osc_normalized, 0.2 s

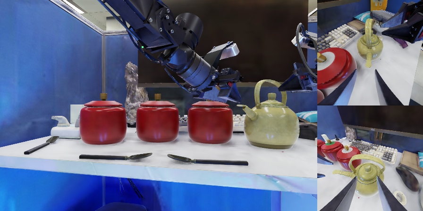R 459 -314 145, 85 39 -34, 42 -91 0, 45. L 447 -168 118, 40 -77 -50, -88 -47 1, 43. Camera -37 -8 116, 100 1 -3, 1 -100 1

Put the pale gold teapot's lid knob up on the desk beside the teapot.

[-0.001, -0.001, -0.004, 0.000, 0.000, 0.000, -0.01, -0.001, -0.002, -0.002, 0.000, 0.000, 0.000, 0.05]
